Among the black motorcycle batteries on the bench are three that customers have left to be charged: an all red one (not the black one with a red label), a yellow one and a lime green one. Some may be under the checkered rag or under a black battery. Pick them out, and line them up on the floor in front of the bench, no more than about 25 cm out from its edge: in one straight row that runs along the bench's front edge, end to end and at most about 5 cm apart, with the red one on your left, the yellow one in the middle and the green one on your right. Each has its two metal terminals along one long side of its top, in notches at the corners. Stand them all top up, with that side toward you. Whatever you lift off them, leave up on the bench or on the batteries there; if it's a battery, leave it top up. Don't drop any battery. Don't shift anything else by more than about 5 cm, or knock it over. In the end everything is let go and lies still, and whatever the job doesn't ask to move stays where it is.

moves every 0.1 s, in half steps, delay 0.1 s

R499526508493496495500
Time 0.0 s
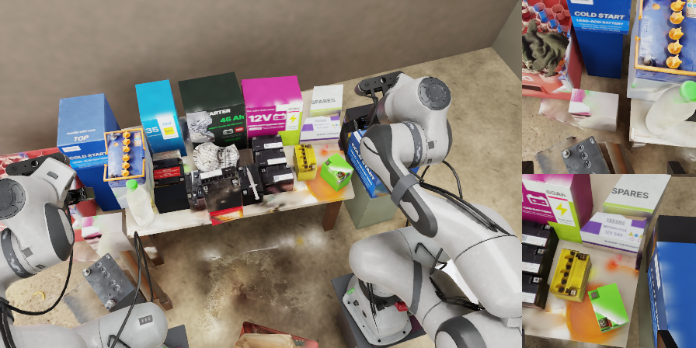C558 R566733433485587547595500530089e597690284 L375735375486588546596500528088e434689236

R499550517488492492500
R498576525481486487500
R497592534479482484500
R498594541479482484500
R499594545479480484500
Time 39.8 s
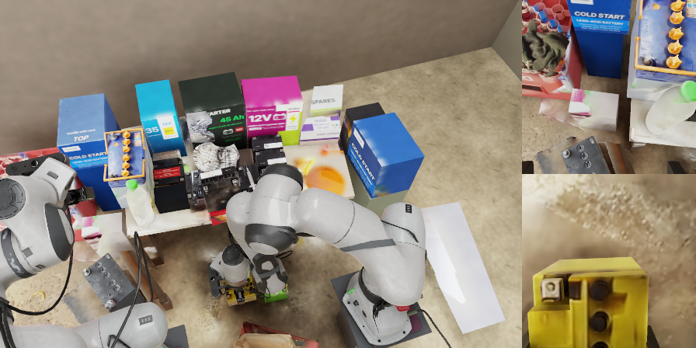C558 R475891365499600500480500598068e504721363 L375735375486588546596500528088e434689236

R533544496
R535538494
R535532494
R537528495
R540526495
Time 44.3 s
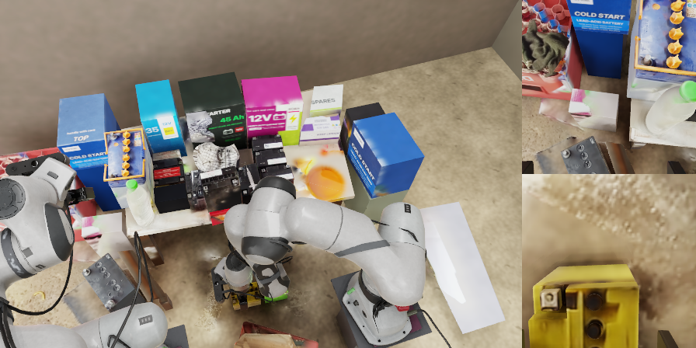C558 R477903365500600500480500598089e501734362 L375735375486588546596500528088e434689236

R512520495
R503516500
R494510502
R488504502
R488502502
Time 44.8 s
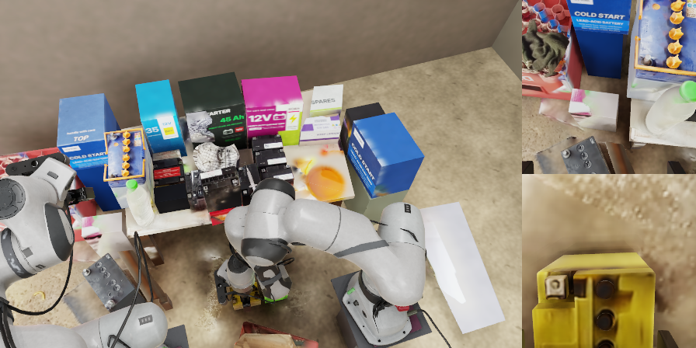C558 R480905364502600499480501598089e501736362 L375735375486588546596500528088e434689236

R493468501
R497436500
R500388500
R506346498
R514316498
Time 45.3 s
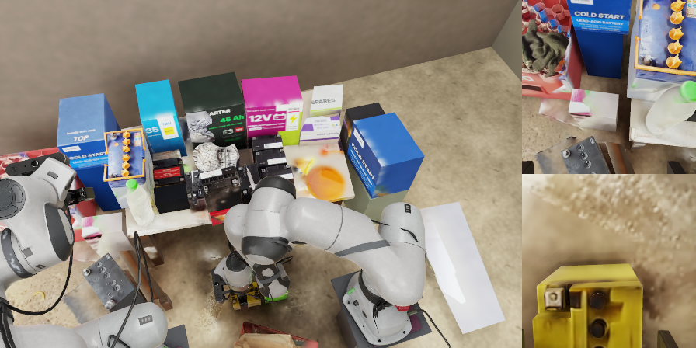C558 R477900364499600499480500598089e502731362 L375735375486588546596500528088e434689236

R524350498
R531346497500498494500
R534342497499498493500
R534328497499496493500
R531360500500496494500
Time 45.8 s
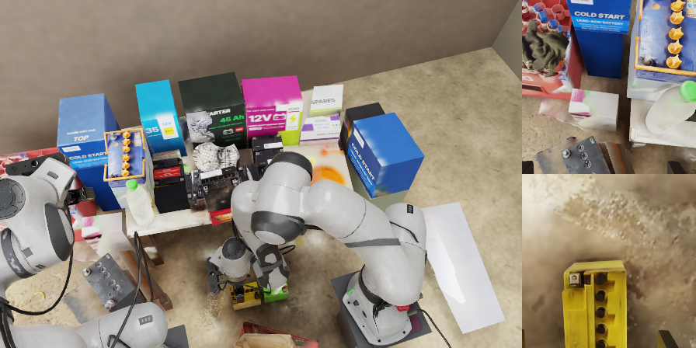C558 R475874364499600498483501598089e512706365 L375735375486588546596500528088e434689236

R532352507502494496500
R535346507502492496500
R535332507502492496500
R533318514502494496500
R536360514503494495500
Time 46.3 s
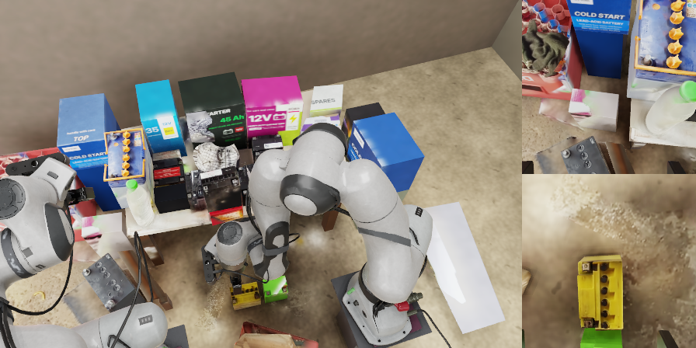C558 R474852365499600498482502598089e527688370 L375735375486588546596500528088e434689236

R540360516505494496500
R542360512503494495500
R536344512503494495500
R534330519505492496500
R535324523507492496500
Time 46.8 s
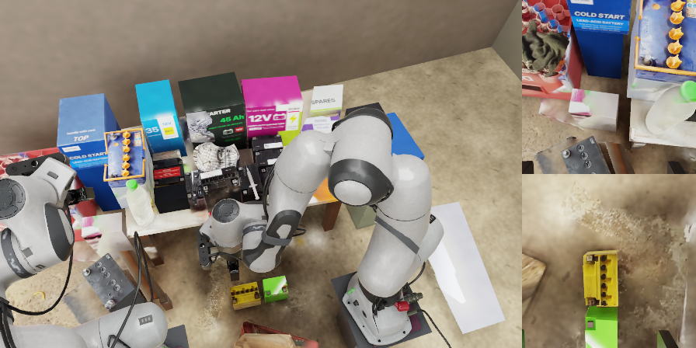C558 R473823368499600496482504598089e550671362 L375735375486588546596500528088e434689236

R538324523507492496500
R538326523509492498500
R531326521507494499500
R521326522506494500500
R512326524503494500500
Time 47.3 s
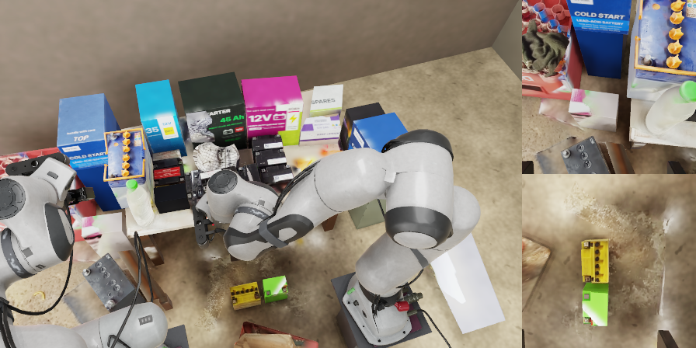C558 R475796372501600499481502598089e567663341 L375735375486588546596500528088e434689236

R503330531501494502500
R497336537498494501500
R487352556496494501500
R480364572496494501500
R476400583496492501500
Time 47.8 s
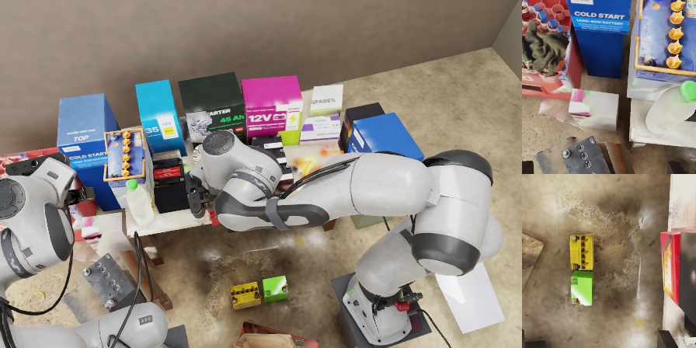C558 R474766382500600501481499598089e577663331 L375735375486588546596500528088e434689236

R475430589496492498500
R474456587495492497500
R479476565495492497500
R476486567495492497500
R476492567497492497500
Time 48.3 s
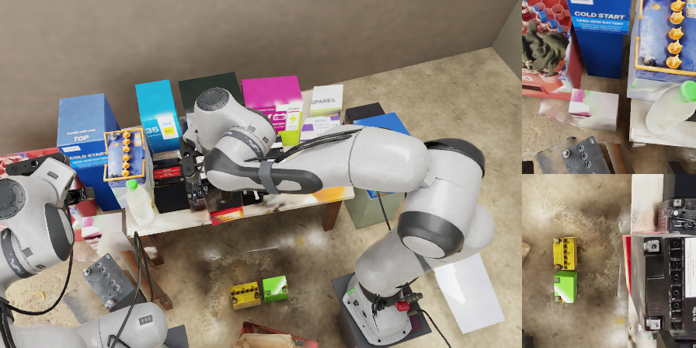C558 R470754397499600501481499598089e574662338 L375735375486588546596500528088e434689236

R476492567497492497500
R476494562497494497500
R482496547497494497500
R485498538497492497500
R489498530497492497500
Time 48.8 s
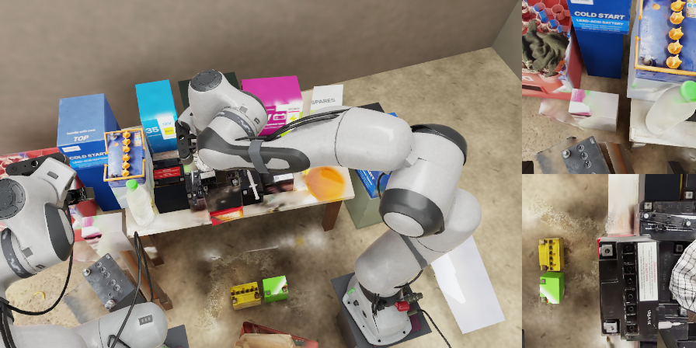C558 R467753409500600500481499598089e568662347 L375735375486588546596500528088e434689236

R491498526497492497500
R492496522497492497500
R493498519497494497500
R494498518499494498500
R494498518499494498500
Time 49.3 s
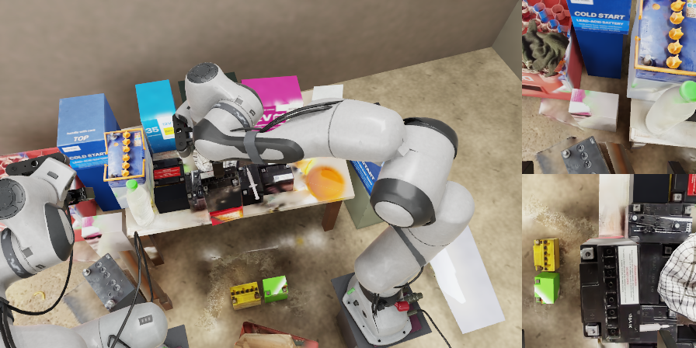C558 R465753414500600500480500598089e566663351 L375735375486588546596500528088e434689236

R496498517499492498500
R499498511499492498500
R500498506499492498500
R501498502499494498500
R502498499500494497500
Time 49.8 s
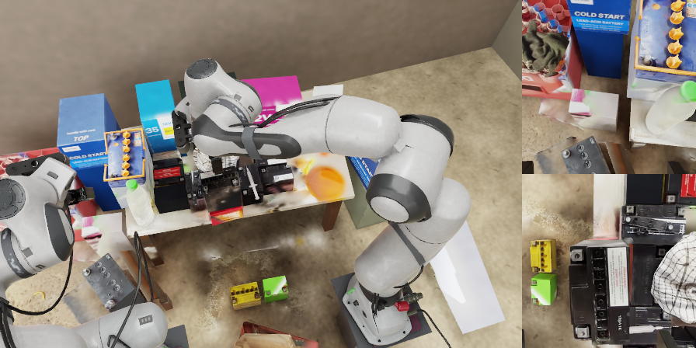C558 R464753417499600500480500598089e565664353 L375735375486588546596500528088e434689236

R502496499500494497500
R502498499499494498500
hold
hold
hold
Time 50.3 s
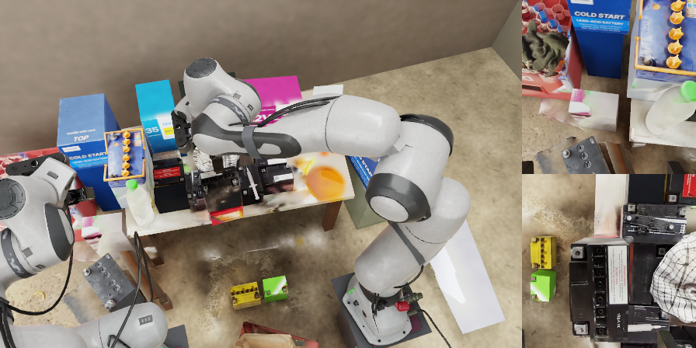C558 R464753417500600499477501597089e564664354 L375735375486588546596500528088e434689236

hold
hold
hold
hold
hold
